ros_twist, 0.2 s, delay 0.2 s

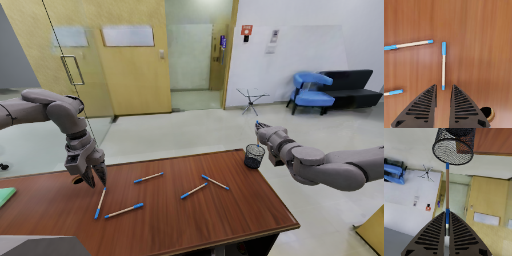R 393 -287 236, 98 -2 -18, -1 98 -18, 7. L 202 410 62, 1 0 -100, -22 97 0, 35. Base. Camera -237 23 589, 86 0 -51, 0 -100 0

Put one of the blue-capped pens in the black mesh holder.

right_twist: {linear: {x: 0.006, y: -0.007, z: -0.119}, angular: {x: 0.00, y: -0.03, z: 0.00}}
right_gripper: {position: 0.003}
left_twist: {linear: {x: 0.000, y: 0.000, z: 0.000}, angular: {x: 0.00, y: 0.00, z: 0.00}}
left_gripper: {position: 0.036}
cmd_vel: {linear: {x: 0.000, y: 0.000}, angular: {z: 0.00}}
